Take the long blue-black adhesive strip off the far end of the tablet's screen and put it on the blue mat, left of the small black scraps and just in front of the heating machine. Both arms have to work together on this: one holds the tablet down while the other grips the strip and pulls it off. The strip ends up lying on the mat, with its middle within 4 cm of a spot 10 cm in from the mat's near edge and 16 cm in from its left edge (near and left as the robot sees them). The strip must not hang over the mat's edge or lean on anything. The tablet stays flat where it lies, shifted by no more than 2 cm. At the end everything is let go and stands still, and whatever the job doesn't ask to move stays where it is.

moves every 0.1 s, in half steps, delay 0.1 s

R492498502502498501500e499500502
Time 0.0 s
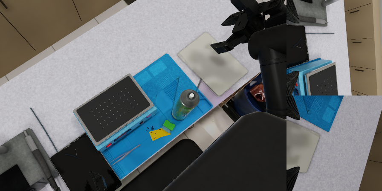C573 R559689363451583526549502587095e591647266 L444687246460556573588501547095e515618133

R469494506504494501500e501500506
R438488509508486503500e499498512
R406478511511478505500e499498519
R379472508516472506500e500496524
R354468496519466508500e501496527
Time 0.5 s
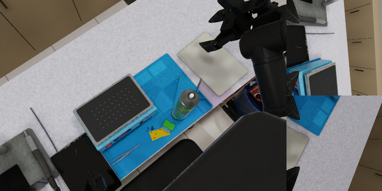C573 R541686365444579525536496593095e591647269 L444687246460556573588501547095e515618133

R337466477519462511500e500494529
R325468455518460510500e500494532
R321472430517458511500e501492534
R320476403513456513500e503492536
R335486377511456512500e503490536
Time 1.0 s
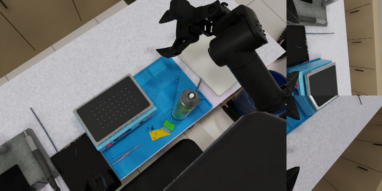C573 R496679352429569514504484599095e591645277 L444687246460556573588501547095e515618133

R350496353508456510500e505490535
R375508331502456508500e507488533
R400518319499460509500e508488532
R429528315496464507500e512486529
R460540312492466502500e513486528
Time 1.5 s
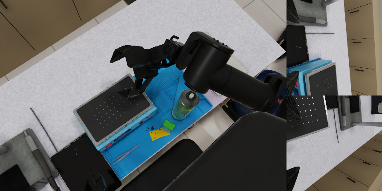C573 R465681309422561488471482594095e592643284 L444687246460556573588501547095e515618133

R486544320489470498500e512486525
R507546331489474495500e512486522
R523544347489478495500e513488521
R534542366489482495500e514488519
R540540390490486493500e512488515
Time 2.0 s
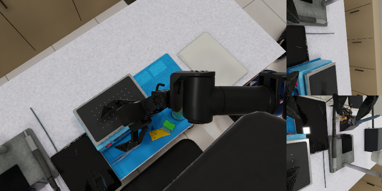C573 R466692268428560465452493588095e595640289 L444687246460556573588501547095e515618133

R538534415491488492500e508490513
R531524439494492494500e506494509
R520512467e506496506
R510504485e502498504
hold
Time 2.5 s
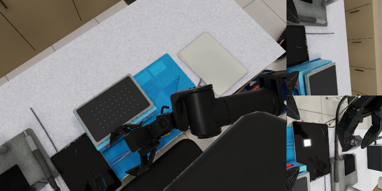C573 R473698254433561459447499585095e597638291 L444687246460556573588501547095e515618133

hold
hold
hold
R498510496498498499460 L494510506496494495460
R496518492497500501460 L486518510492488490460
R496522492499500502460 L483512518494486491460e471534514
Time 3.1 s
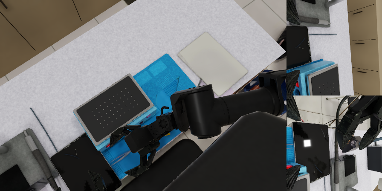C573 R472699254433561458447499585075e597638291 L443690246460561569586500551077e514621135

R496522488499500502460 L482510519496486492460e462536513
R496524488498500499460 L485514519494488491465
R495522487498500499460 L485512519495486489475
R493522486499500502464 L484512520495486489487e473540533
R493522486499500502478 L482514519492486490495e463542533
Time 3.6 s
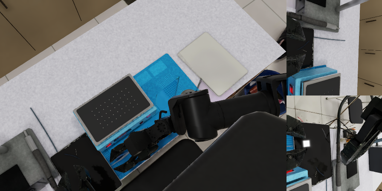C573 R471704251432560458447499585009e595640289 L440694249457569559578495563026e510630143

R497524486497500501492 L481514518493488493500
R495520487 L482512519494486491500
R495524487 L483518515493484488500e479538549
R491520484 L481514518494486491500e472532541
R491520484 L477518513493488493500
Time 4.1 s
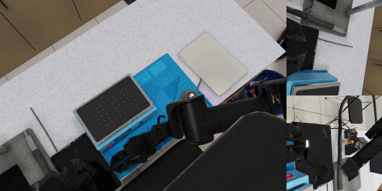C573 R470709249432559457447500585000e594641287 L437699252457576549570493571025e506639153

R491520484499500502500 L482518517495486489500
R491518484 L486518514494484491500
R492520483 L486518514494484491500e479522549
R489518481499500502500 L488522514493486488500e464522539
R490518483 L483522510492488490500
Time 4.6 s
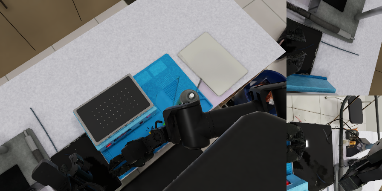C573 R467714246431558457447499585000e590643284 L434705255460584537558493581025e502646166

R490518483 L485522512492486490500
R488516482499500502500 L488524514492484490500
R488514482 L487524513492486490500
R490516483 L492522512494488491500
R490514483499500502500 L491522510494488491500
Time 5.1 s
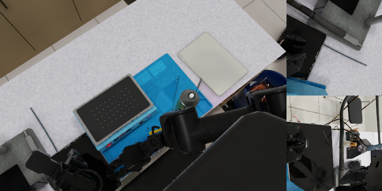C573 R465718243430557457447499585000e588644282 L431711257463589526548494587025e496649175

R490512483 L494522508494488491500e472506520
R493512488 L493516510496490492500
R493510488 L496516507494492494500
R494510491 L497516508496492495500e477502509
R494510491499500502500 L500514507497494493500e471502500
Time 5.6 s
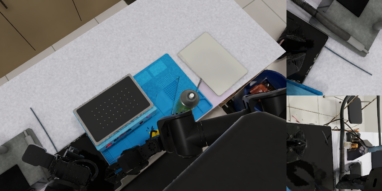C573 R464721240430557457447499585000e585645280 L430715258467593518539496592025e491650180

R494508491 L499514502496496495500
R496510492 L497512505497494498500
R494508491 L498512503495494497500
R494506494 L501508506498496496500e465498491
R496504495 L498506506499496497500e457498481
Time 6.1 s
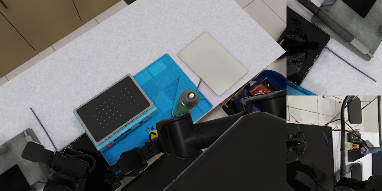C573 R463724239430556457447499585000e583646279 L430719259471595514534497594025e487650182

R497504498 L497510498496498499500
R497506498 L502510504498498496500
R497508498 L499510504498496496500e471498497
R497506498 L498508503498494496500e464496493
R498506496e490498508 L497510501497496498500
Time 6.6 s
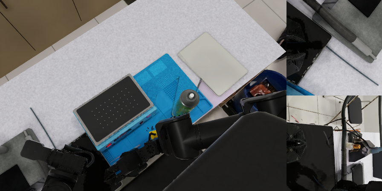C573 R462725238430556457447499585000e582646278 L430721260473596511530498595025e480650180

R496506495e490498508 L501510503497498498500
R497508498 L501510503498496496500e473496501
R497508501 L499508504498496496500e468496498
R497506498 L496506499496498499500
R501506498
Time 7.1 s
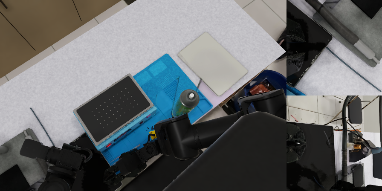C573 R461726238429556456447499585000e581646279 L430723260475597507527500596025e475649179

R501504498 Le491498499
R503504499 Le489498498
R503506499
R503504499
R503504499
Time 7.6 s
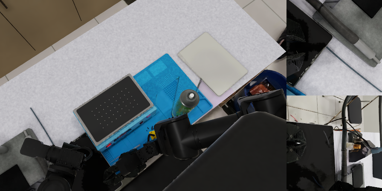C573 R461726238429556456447499585000e581646279 L430723260475597507526500596025e474649179

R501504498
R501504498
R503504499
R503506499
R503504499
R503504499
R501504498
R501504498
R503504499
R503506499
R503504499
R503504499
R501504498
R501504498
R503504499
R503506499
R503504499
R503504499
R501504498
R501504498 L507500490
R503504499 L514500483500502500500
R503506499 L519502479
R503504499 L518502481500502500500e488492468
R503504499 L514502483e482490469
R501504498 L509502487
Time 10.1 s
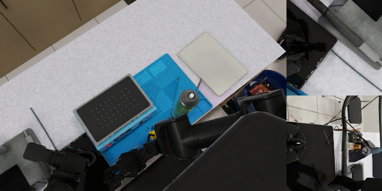C573 R461726238429555456447499585000e581646279 L432723257475597507527500596025e473648175

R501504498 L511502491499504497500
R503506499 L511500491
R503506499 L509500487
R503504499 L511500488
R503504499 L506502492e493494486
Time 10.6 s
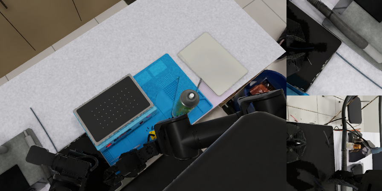C573 R461726238429555456447499585000e581646279 L435723254477597507529500596025e472647171

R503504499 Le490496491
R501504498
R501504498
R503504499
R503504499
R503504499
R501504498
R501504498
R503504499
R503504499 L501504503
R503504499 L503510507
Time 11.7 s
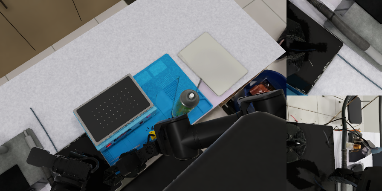C573 R461726238429556456447499585000e581646279 L435724254477597508529499596025e472647170

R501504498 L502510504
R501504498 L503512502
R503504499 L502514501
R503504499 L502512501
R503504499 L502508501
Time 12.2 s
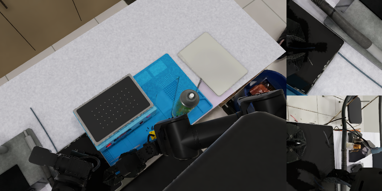C573 R461726238429556456447499585000e581646279 L436726254476597508529499596025e472647171

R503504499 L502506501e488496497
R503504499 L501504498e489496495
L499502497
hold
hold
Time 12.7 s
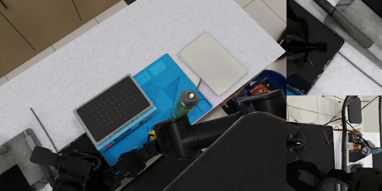C573 R461726238429556456447499585000e581646279 L436727255476597508529500596025e470647171

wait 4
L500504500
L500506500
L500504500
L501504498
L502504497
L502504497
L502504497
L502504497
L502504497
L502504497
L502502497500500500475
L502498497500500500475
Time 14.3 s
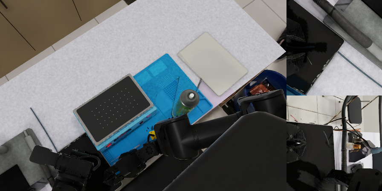C573 R461726238429556456447499585000e581646279 L435727255476597508529499596022e470647171

L504500498500500500483
L503500495
L503498495
L501500496
L499492497
